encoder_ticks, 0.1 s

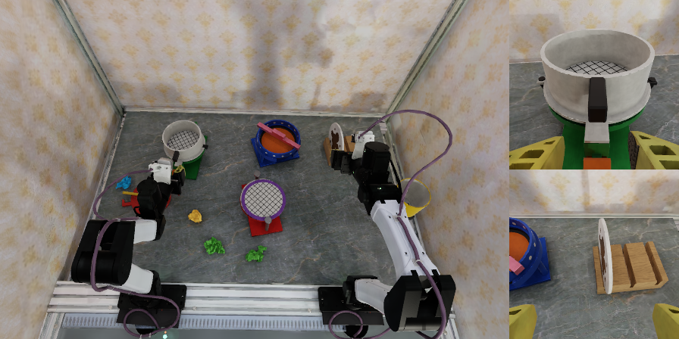R joints 1 72 55 -15 0 0, 398 -294 232, 85 2 -52, 2 -100 0, 72. L joints 2 88 20 54 5 4, 399 277 121, 96 -12 -25, -12 -99 0, 41. Camera -108 11 995, 50 -1 -87, 1 -100 2
2064,2867,2677,1883,2053,2050,72,2075,3048,2276,2665,2107,2091,41

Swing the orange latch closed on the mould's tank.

2064,2867,2677,1883,2053,2050,73,2135,2875,2227,2525,2209,2137,17
